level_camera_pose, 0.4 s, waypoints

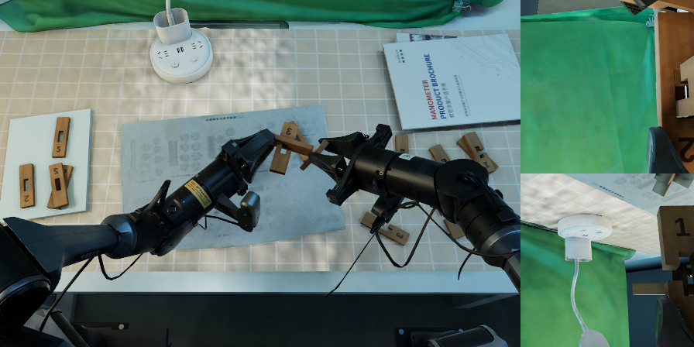R 94 649 305, -69 52 50, -61 -5 -79, 24. L 6 668 331, 73 5 68, -3 100 -4, 25. Camera 855, 0 92 38, 100 0 0
R524662326431552550439495421024 L501667333573505568497600496025

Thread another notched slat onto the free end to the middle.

R524660327431552550439496421000 L502667332574506567496600496000
